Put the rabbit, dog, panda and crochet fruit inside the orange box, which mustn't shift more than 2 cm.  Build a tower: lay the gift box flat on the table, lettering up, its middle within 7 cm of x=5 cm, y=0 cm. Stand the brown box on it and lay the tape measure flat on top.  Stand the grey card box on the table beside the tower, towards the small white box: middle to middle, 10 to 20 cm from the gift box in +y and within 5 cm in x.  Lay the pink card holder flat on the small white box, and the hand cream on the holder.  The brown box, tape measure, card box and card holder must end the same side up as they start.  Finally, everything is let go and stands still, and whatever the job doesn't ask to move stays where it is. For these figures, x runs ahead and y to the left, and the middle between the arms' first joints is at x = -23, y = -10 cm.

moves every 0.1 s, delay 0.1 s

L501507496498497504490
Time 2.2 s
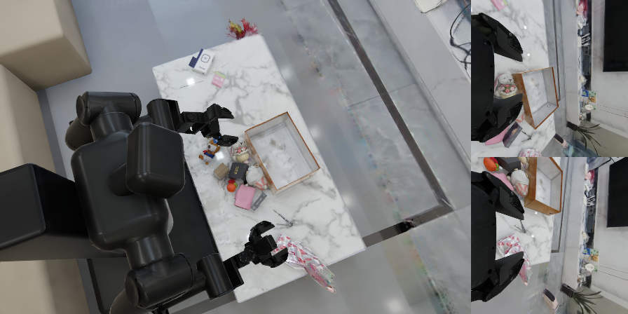C574 R546815267570561536547498412082e426762211 L507813372579560515520498402083e379763340

L502514492497494507490
L506521484494488511491e532516489
L506530480491484517495e548520480
L509537473489483519500
L512538473489481520500
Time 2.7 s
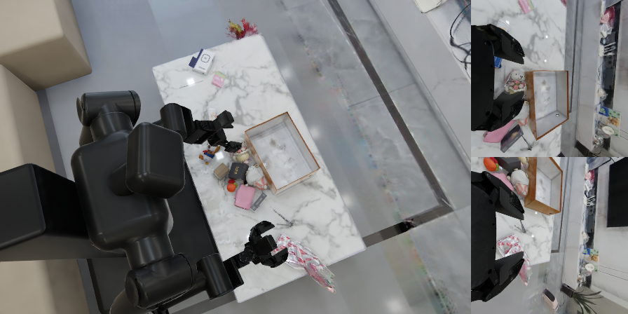C574 R546815267570561536547498412082e426762211 L507827366556579524545495411073e394769336

L509540475489482521500
L508539475489482521500e551509523
L507530480491487516500e539505518
L505521487494492510500
L503510495498496505500
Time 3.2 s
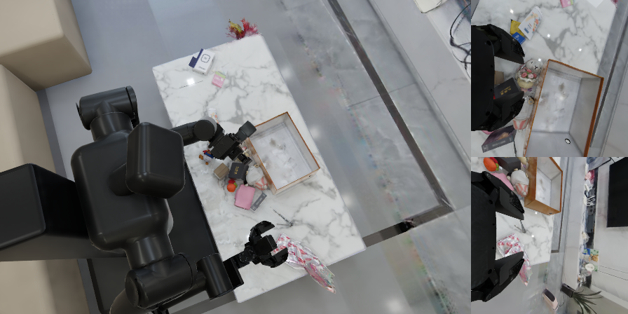C574 R546815267570561536547498412082e426762211 L509842356526594522566499425073e414773340

L502504496e504500504
hold
L499502500
hold
hold
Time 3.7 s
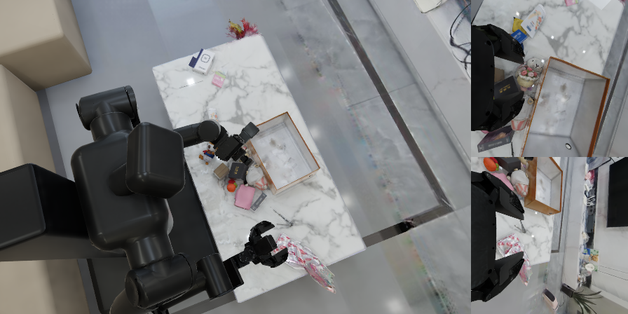C574 R546815267570561536547498412082e426762211 L510843355523595521568500426073e417774341

hold
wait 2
L502508500500501500500
L505516500500502500500
L504521501e502499520
L503521502e501499522
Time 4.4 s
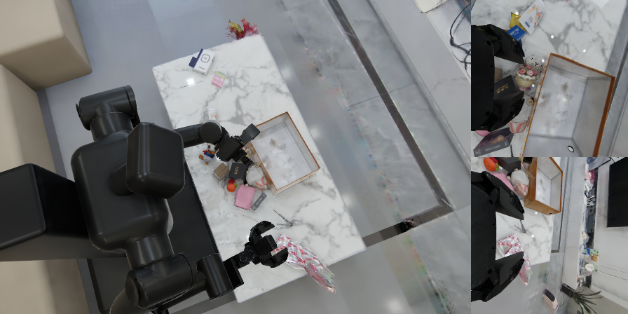C574 R546815267570561536547498412082e426762211 L511848355523595520567500426073e417774343

L501518502
L502513500
L501507501500500500460e500498515
L500502501500500500460e499498519
L500501501501501500460
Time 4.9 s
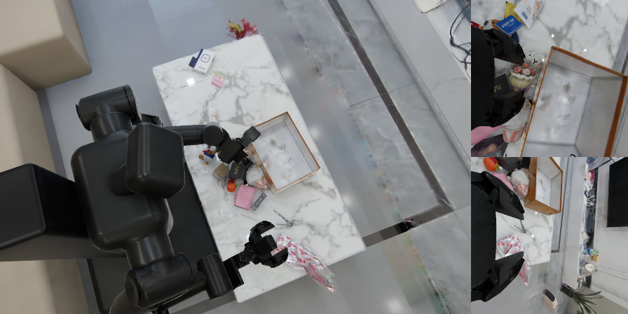C574 R546815267570561536547498412082e426762211 L512855356523595520567500426050e418773351

L500501500500501500460
L499501500500500500460
L499501500500500500460
L500500500500500500460
L497489502
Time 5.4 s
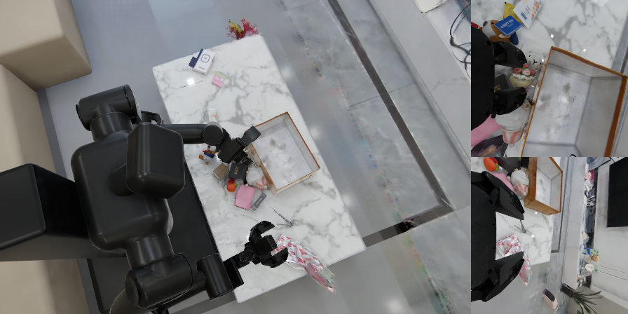C574 R546815267570561536547498412082e426762211 L512855356523595520566500425047e418773353

L495478504
L494459507
L493445509e486497516
L496438511501501496490e487496520
L499436511503502494490
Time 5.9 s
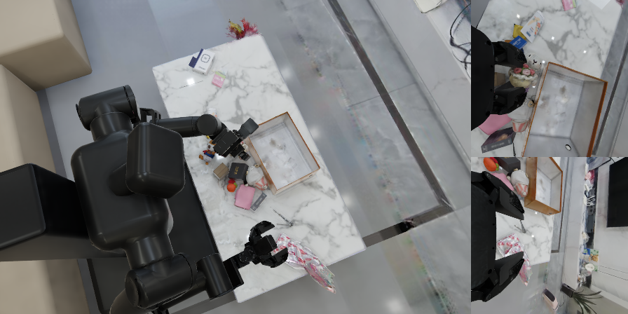C574 R546815267570561536547498412082e426762211 L507838359522595521567501425046e415772356

L517441507508505488490
L533448506513508482490
L546459500508511490490e530496517
L555466496501512499490e560492521
L556479500493511512490
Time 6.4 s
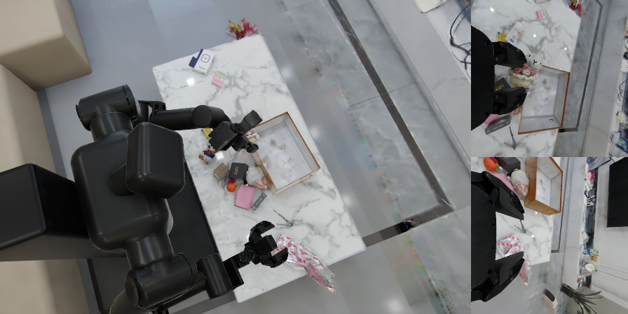C574 R546815267570561536547498412082e426762211 L523812361539588526555500416046e423766367

L548491499486510523490
L531524513492506523490e577436553
L526544515496503514490e553461514
L509559509499502507490
L501561501
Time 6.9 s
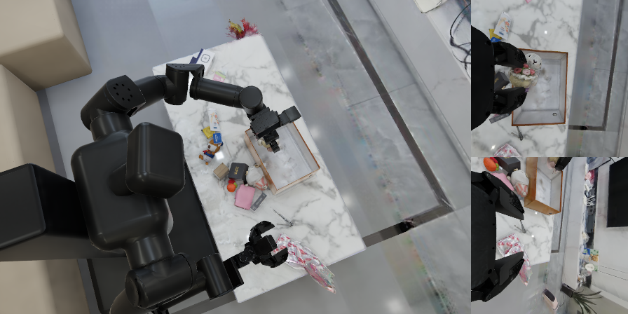C574 R546815267570561536547498412082e426762211 L539826361517598507546499411046e453750383

L498557499
L497552498
L497536498
L498523499
L500515499
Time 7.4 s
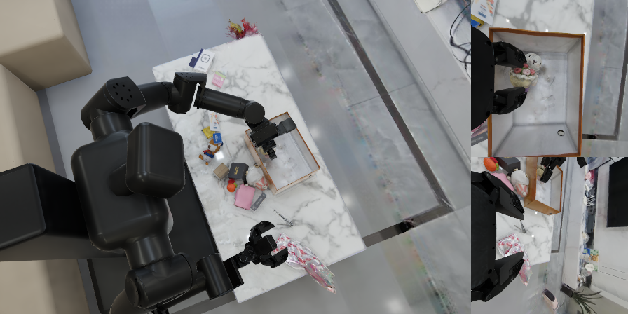C574 R546815267570561536547498412082e426762211 L538848361515599507546500411046e457751377

L500512499
L501506499
L501502498
L502500498
hold
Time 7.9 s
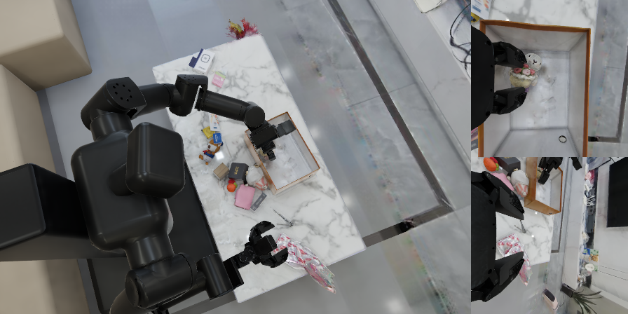C574 R546815267570561536547498412082e426762211 L538852361515599508546500411046e458752375

hold
hold
hold
hold
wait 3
L500500500500500500522
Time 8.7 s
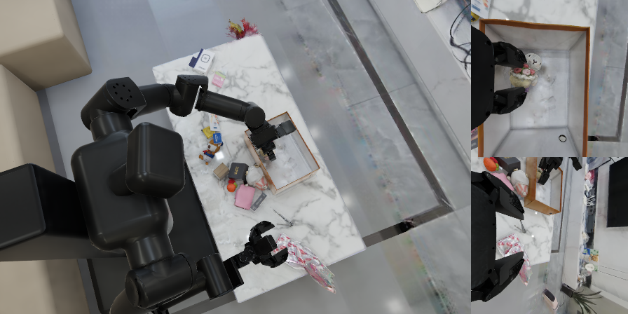C574 R546815267570561536547498412082e426762211 L538852360515599507545500411046e458752375

L500499500500500500522
L500499500500500500519
L500500500500500500509
hold
hold
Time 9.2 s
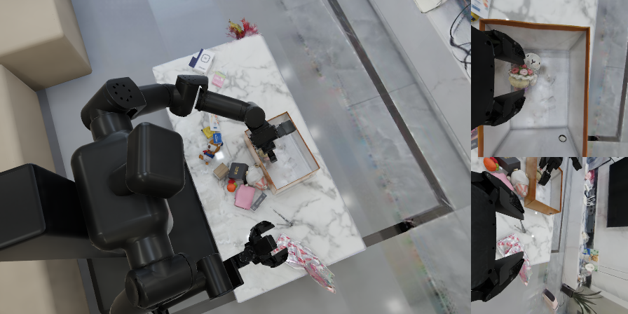C574 R546815267570561536547498412082e426762211 L538852360515599508545500411066e458752375

hold
L500488500
L500476500
L499457498500500498500
L495445497501499497500
L475455497504494491500
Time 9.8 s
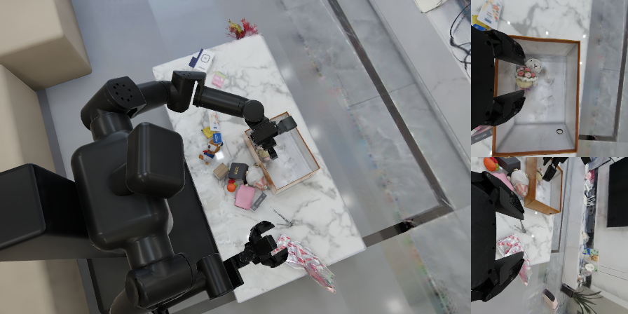C574 R546815267570561536547498412082e426762211 L536837362516598510547502412066e449753380

L456470498508489485500
L436495496510487486500
L433507494509486486500
L431512494506485490500
L430513494505485493500e431508482
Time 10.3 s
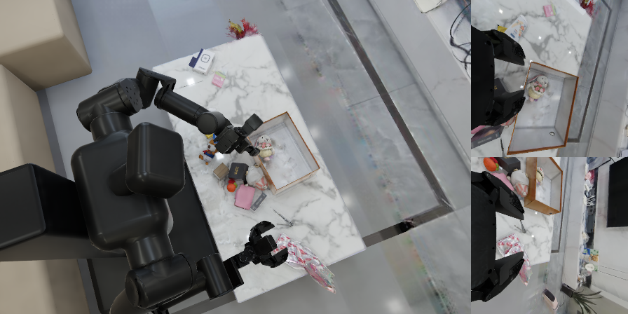C574 R546815267570561536547498412082e426762211 L511831364534588534569501428066e417759384

L432513494502485497500e439504480
L431514494498485500500
L442521500498486501500
L448530503498487502500
L470531505499492501500e478502481
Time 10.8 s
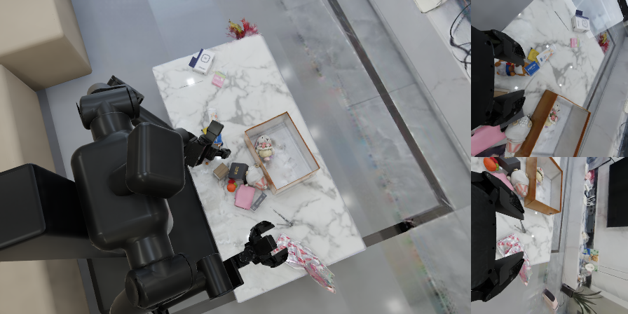C574 R546815267570561536547498412082e426762211 L483839363528586542584499446066e394760378

L487528506e490505483
L497515505
L497505504
hold
hold
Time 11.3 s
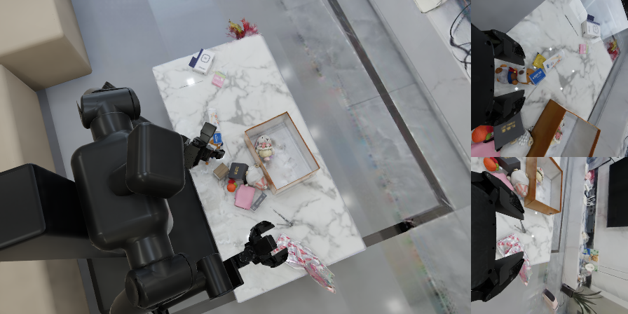C574 R546815267570561536547498412082e426762211 L478848365526587543587499450066e390761373

hold
L498510504500497501500
L498519507500494501500
L501523508500496500500
L504524507
L503520506
L502514504e503505490
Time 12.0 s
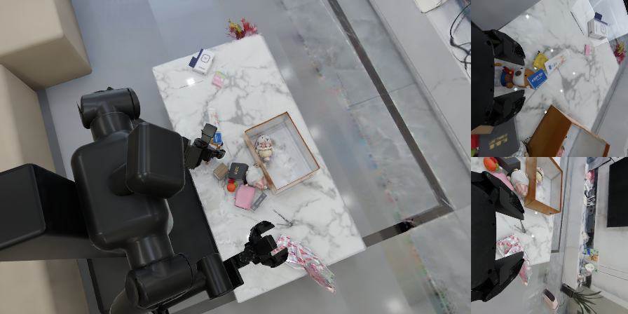C574 R546815267570561536547498412082e426762211 L478859368523587544589500454066e392764369

L502507502500499500460e501503492
L499503502500499500460
L499501501500500500460
L499500501500500500460
L499500501500500500460
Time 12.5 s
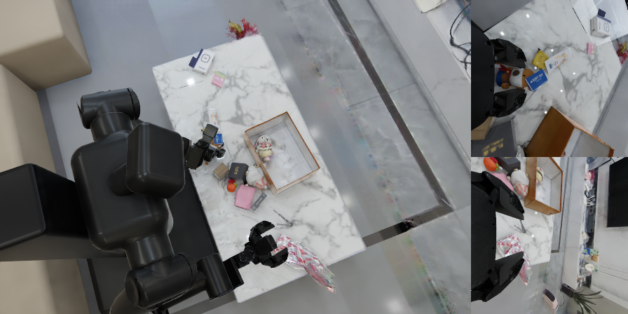C574 R546815267570561536547498412082e426762211 L479860369523587544589499454052e392765367

L499500501500500500460
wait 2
L500488500
L500477500
L507457497
L510444495499502499490
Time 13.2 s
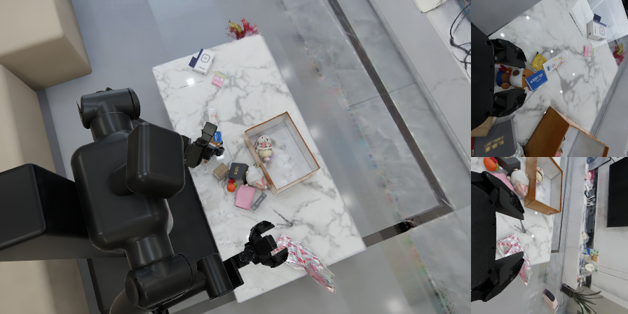C574 R546815267570561536547498412082e426762211 L478854369522587545589501454052e391763369

L529445489497509497490
L542453484496514497490e512500510
L555462482496517496490e524506506
L561471480495518495490
L564476479495520495490
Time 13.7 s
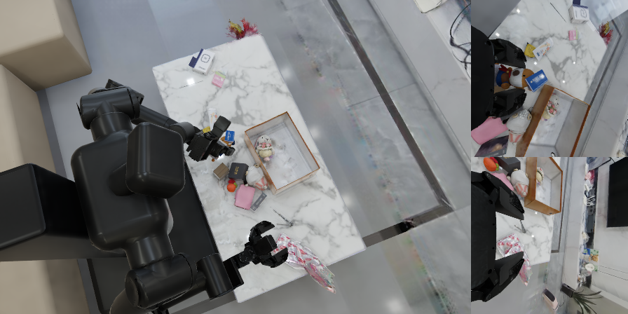C574 R546815267570561536547498412082e426762211 L497832361534589531575494434052e399762377

L563480479495521496490
L561483480495521497490
L562483480495521496490
L562482480495521496490e554497502
L561483480496520497490e557493499
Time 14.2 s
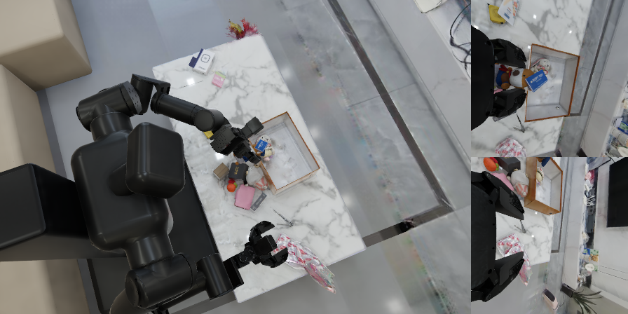C574 R546815267570561536547498412082e426762211 L527824348546589505543483411051e424761381

L563484480495520497490
L563487480495520497490
L553499484497517497490
L545511487498514497490
L528525492499510499490
